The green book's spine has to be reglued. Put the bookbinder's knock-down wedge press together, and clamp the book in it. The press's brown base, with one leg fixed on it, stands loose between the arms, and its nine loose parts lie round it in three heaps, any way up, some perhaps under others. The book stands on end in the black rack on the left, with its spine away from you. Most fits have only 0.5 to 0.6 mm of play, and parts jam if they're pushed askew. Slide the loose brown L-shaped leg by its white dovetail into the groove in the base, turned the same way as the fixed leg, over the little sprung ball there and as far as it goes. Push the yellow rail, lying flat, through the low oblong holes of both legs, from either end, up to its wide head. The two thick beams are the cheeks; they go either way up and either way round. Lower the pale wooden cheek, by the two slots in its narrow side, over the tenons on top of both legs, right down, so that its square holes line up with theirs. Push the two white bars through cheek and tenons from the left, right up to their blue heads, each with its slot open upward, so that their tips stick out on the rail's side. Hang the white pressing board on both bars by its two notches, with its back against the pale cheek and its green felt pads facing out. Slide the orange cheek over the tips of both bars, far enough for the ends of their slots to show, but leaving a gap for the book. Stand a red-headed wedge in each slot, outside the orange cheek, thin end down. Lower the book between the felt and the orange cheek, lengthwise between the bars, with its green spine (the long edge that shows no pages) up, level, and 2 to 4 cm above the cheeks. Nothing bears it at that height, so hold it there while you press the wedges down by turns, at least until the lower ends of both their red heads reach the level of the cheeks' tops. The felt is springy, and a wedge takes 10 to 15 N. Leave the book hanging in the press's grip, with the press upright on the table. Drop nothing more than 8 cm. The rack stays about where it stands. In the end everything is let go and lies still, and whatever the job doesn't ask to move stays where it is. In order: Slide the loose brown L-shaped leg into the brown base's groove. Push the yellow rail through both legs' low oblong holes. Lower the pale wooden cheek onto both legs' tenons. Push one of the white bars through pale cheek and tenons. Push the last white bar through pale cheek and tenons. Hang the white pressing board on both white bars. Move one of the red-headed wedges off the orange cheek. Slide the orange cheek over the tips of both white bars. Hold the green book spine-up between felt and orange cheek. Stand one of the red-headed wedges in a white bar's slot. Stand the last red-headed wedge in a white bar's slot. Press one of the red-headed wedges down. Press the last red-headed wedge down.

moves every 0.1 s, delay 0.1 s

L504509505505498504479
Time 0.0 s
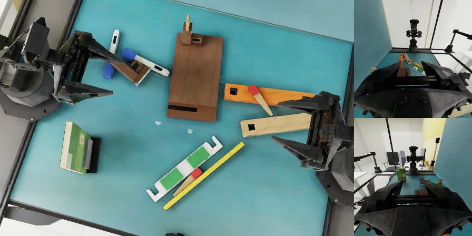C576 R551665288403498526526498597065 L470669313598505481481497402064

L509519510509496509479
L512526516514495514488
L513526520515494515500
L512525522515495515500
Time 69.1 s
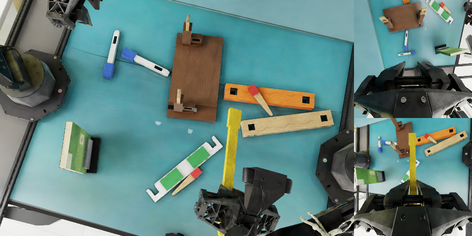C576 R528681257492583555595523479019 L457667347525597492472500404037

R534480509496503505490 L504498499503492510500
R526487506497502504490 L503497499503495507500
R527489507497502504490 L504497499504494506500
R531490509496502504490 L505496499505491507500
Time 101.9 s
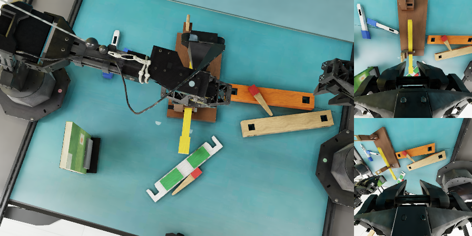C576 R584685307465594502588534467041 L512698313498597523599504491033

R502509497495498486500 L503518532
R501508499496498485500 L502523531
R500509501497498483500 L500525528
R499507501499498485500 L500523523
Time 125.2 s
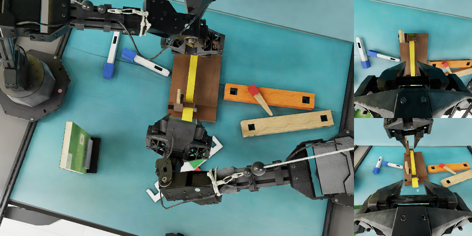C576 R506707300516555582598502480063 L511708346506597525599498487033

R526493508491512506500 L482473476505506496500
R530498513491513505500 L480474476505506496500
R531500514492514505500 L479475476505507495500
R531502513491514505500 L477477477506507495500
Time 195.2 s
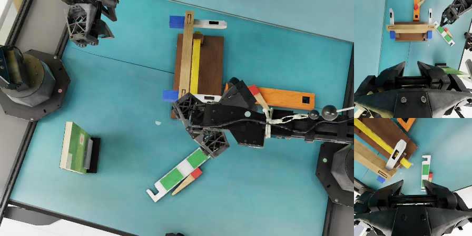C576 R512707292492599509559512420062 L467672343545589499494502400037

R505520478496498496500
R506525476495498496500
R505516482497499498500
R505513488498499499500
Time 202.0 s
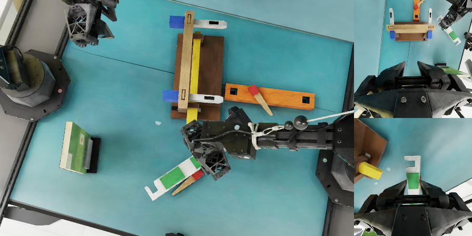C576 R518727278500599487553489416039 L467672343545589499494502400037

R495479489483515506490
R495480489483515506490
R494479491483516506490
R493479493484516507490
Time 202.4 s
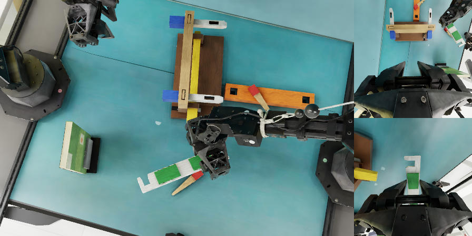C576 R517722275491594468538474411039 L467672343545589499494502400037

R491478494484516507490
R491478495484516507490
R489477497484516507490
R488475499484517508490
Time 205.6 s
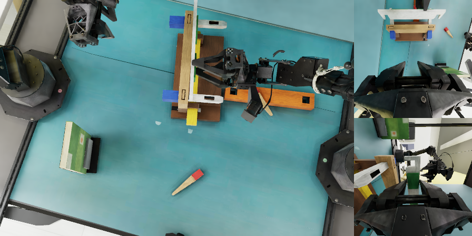C576 R511689327400501505499400499039 L467672343545589499494502400037

R501514502498502502490
R500509501498501502490
R500508500
R500507500
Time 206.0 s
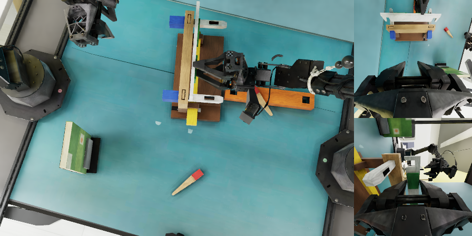C576 R512694328400501507499400499039 L467672343545589499494502400037

R499508500
R499508500
R500508500
R500505500
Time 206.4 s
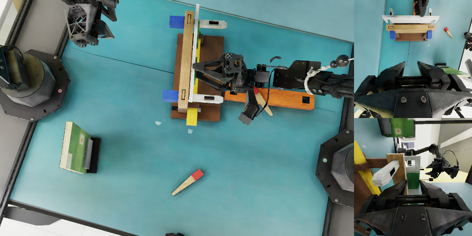C576 R512697328400501507499400500039 L467672343545589499494502400037

R500502500
hold
hold
hold
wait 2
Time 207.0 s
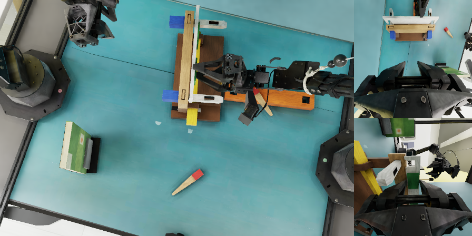C576 R512698328400500507500400500039 L467672343545589499494502400037

hold
hold
hold
R500503499499500499490
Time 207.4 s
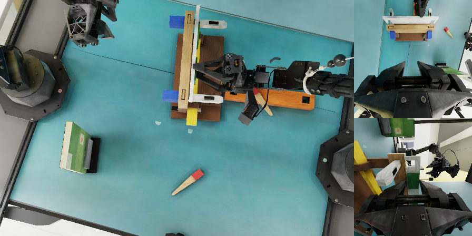C576 R512698328400500507500400501039 L467672343545589499494502400037

R499505499
R499507500500500498490
R500509499
R500504499
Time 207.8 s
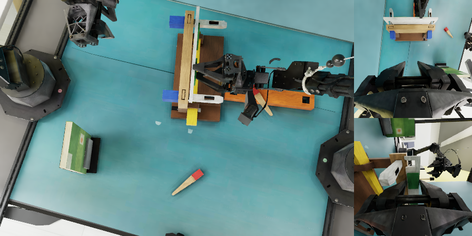C576 R512700328400501508499400502039 L467672343545589499494502400037

R499502499
hold
hold
hold
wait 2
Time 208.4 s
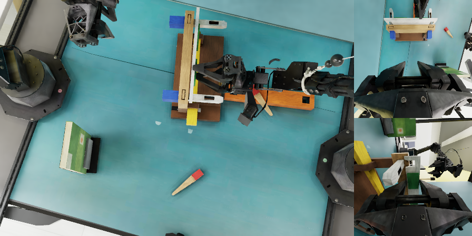C576 R512701328400501508499400502039 L467672343545589499494502400037

R500501499
R500503500
R500504499
R500504499
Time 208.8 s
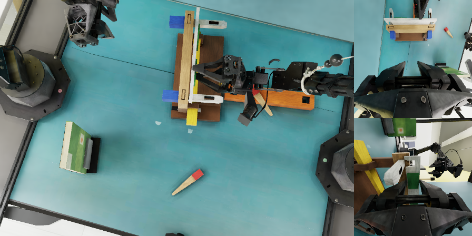C576 R512701328400501508499400501039 L467672343545589499494502400037

R500504499
R500505499
R500505499
R500506499
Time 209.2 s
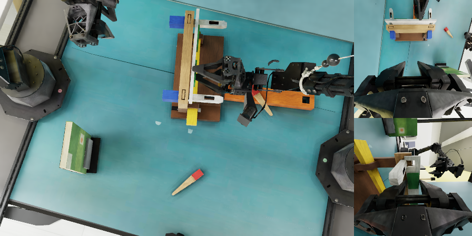C576 R512703328400501508499400501039 L467672343545589499494502400037

R500506499
R500507499
R499507499
R498507498
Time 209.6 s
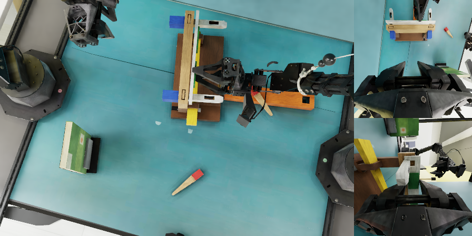C576 R512705328400501508499400501039 L467672343545589499494502400037

R497506499
R497506500
R497505499
R497501499
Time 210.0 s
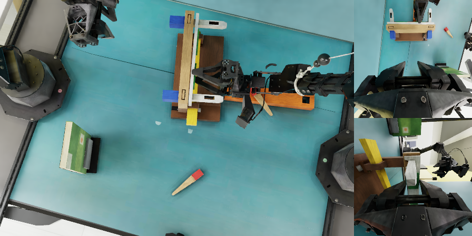C576 R512708328400502508498400501039 L467672343545589499494502400037

R497501498
R497501498
R497501499
R497501499
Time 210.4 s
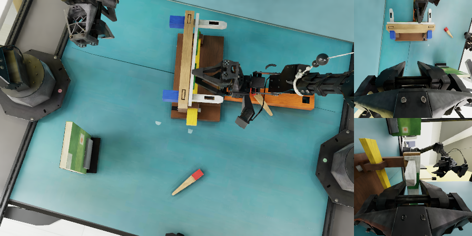C576 R512708328400501508499400501039 L467672343545589499494502400037

R497501500
R498501499
R498500498
hold
hold
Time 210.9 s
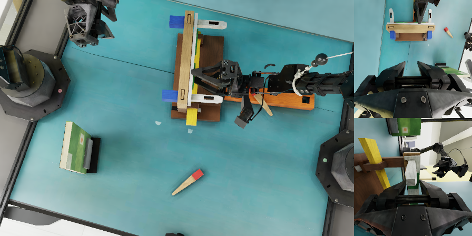C576 R511708328400501508499400501039 L467672343545589499494502400037

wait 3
R500501499500499499515
R500501499500499499515
R500500499500499500513
R500496501
R501498502
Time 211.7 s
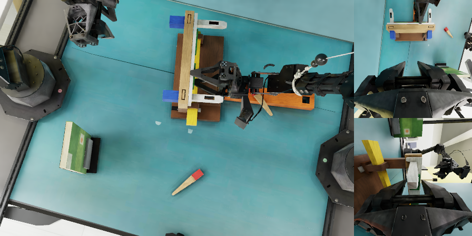C576 R511709327400503507497400501052 L467672343545589499494502400037

R501498502
R501499502
R500498503
R501500502
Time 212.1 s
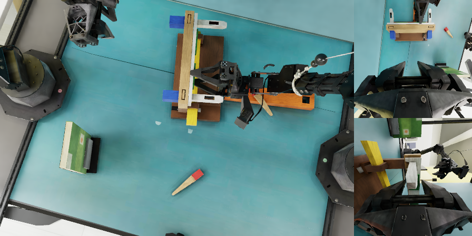C576 R511709328400502507498400501053 L467672343545589499494502400037

hold
hold
hold
hold
R501500502
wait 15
R511500499
R521500498
R534496497
R540490496
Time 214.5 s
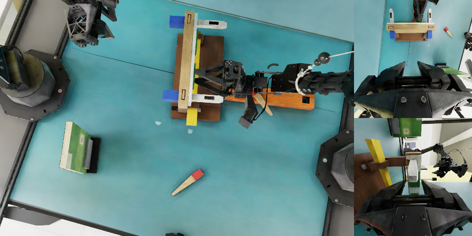C576 R515709328400502507499400501053 L467672343545589499494502400037

R533489495501499500500
R532485489506495499500
R533477482511490498500
R529479480516488497500
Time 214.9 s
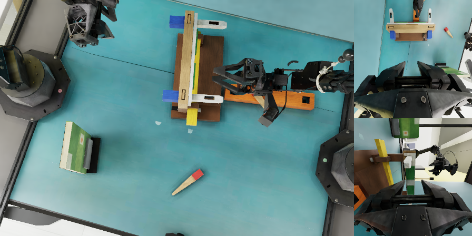C576 R525705328400501505499400498053 L467672343545589499494502400037

R522487478518488496500
R514495475518487495500
R510498475518486495500
R508501477518487495500
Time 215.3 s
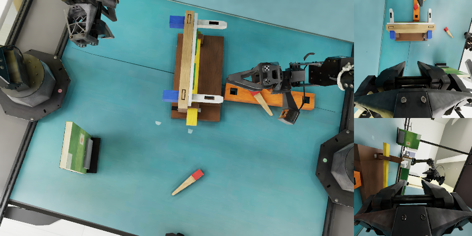C576 R534698322401505490497404473053 L467672343545589499494502400037

R507502480518487496500
R506502482518487496500
R506503484518487496500
R506503485519487497500
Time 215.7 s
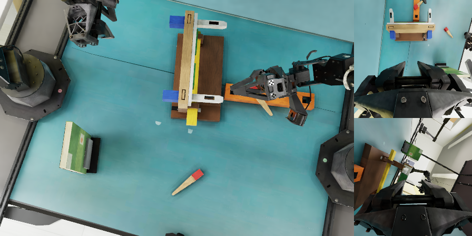C576 R536698315404514477499412452053 L467672343545589499494502400037

R506504487519487497500
R505505487519487497500
R505505488519487498500
R505506490519487498500
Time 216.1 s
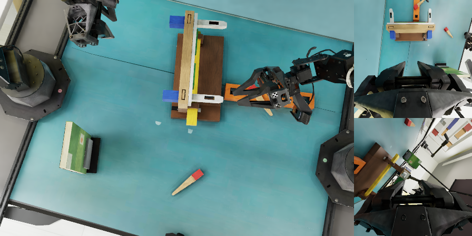C576 R538699311409523466507426433053 L467672343545589499494502400037

R505506490519486498500
R505506491519486499500
R505507491519485499500
R504507491519485499500
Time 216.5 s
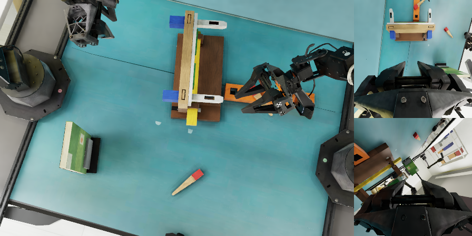C576 R540701308415532458518443420053 L467672343545589499494502400037

R504507492519485499500
R504507492519484499500
R504507493519484500500
R505507493519484500500
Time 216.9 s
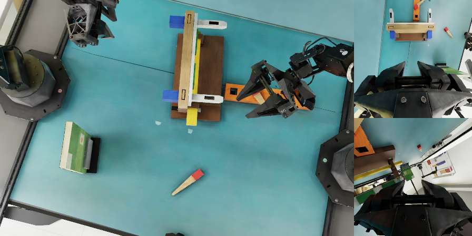C576 R542703306423543452532461414053 L467672343545589499494502400037

R505507494518484500500
R504507496518484500500
R504507497518483500500
R504507498519483500500
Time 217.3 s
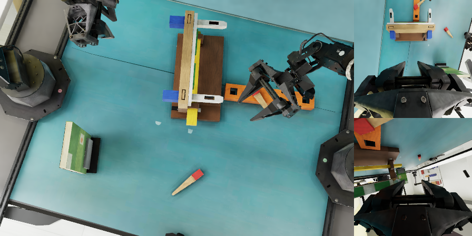C576 R544705305431552449546478414053 L467672343545589499494502400037

R505507498518483501500
R505506500518483501500
R505506501518482501500
R504505503518482501500
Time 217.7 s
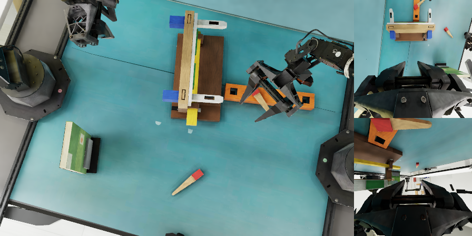C576 R547708305442563449564497424053 L467672343545589499494502400037

R505506503518482500500
R505505504517482500500
R505505505517481501500
R504504506517481501500
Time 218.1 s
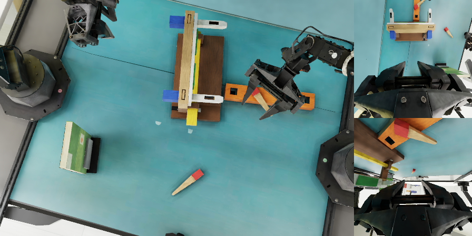C576 R549710306452572451579511439053 L467672343545589499494502400037

R504505508517481500500
R504505509517481500500
R505504509517481500500
R504504510517480500500
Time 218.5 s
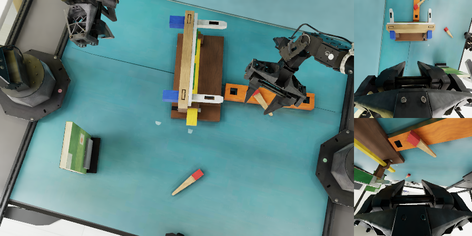C576 R551711308460580455588520458053 L467672343545589499494502400037

R504503511517480500500
R503503513517480500500
R503502514516480500500
R503502515516480500500
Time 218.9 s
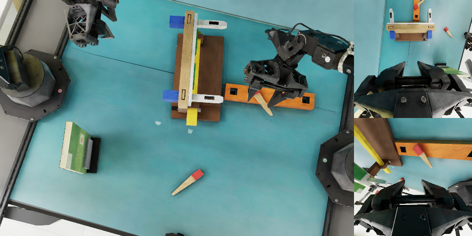C576 R554713312471588463596525486053 L467672343545589499494502400037

R503503515516480499500
R502503516516480499500
R501502516515480498500
R500503517515479498500
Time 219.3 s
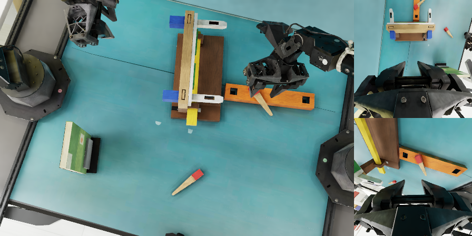C576 R557714317479594473596525512053 L467672343545589499494502400037

R500504518515479498500
R500505518514480498500
R499506516513482498500
R498505512510485498500
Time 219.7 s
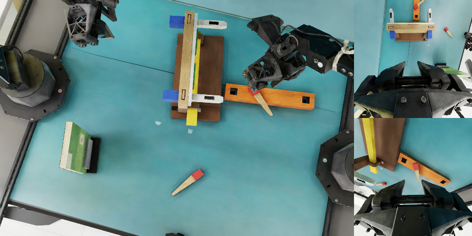C576 R558716323487598484591518536053 L467672343545589499494502400037

R497506508508489499500
R496506506505492500500
R496508505504494500500
R497509503504494499500
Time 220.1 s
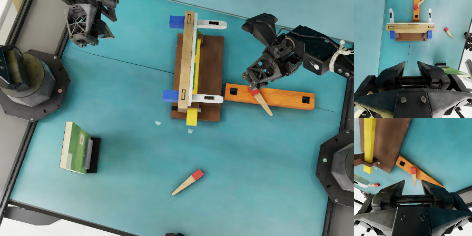C576 R559717325489599490587514547053 L467672343545589499494502400037

R497510502504494499500
R498507501503495500500
R499506499502496500500
R499505498501497500500
